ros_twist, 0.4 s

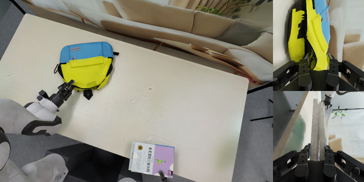R 157 -361 87, 69 71 -12, 9 9 99, 30. L 471 259 80, 91 -23 -35, 33 -9 94, 43. Camera 324 -178 1003, 23 7 -97, 28 -96 0

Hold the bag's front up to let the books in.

right_twist: {linear: {x: 0.000, y: 0.000, z: 0.000}, angular: {x: 0.01, y: 0.02, z: 0.01}}
right_gripper: {position: 0.000}
left_twist: {linear: {x: -0.002, y: 0.001, z: -0.001}, angular: {x: 0.00, y: 0.00, z: 0.00}}
left_gripper: {position: 0.043}
